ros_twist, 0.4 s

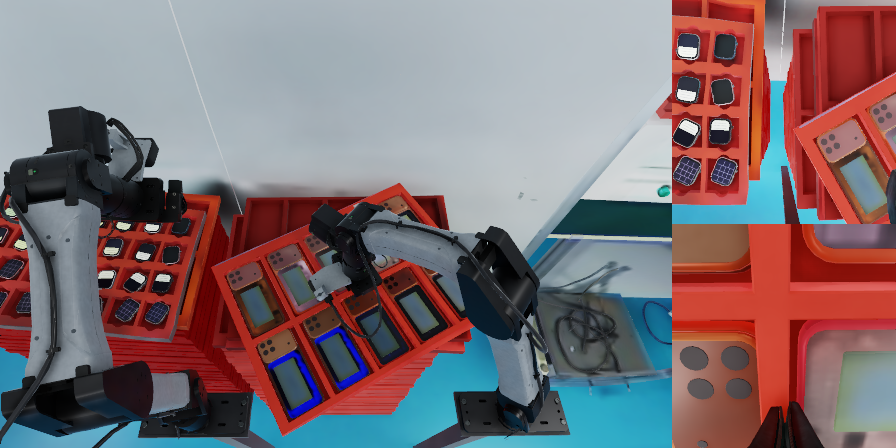R 250 -8 57, 0 -1 -100, 88 48 -1, 4. L 285 350 314, 49 -2 -87, -2 -100 2, 98. Camera -120 39 873, 55 -1 -84, -1 -100 0

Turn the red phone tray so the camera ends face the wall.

right_twist: {linear: {x: 0.001, y: 0.005, z: 0.012}, angular: {x: 0.01, y: -0.01, z: 0.00}}
right_gripper: {position: 0.000}
left_twist: {linear: {x: 0.000, y: 0.000, z: 0.000}, angular: {x: 0.00, y: 0.00, z: 0.00}}
left_gripper: {position: 0.098}
